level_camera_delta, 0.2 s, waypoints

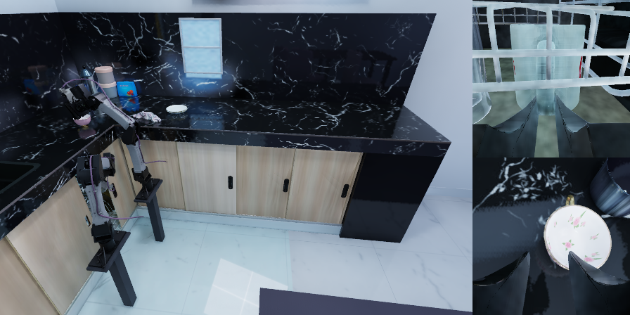R -928 553 1369, -82 38 43, 38 -20 90, 40. L -893 832 1151, -93 37 -6, 8 5 -100, 17. Camera 649, 0 52 85, 100 0 0

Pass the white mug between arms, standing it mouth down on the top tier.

R500500500500500500501 L501506499500500500483
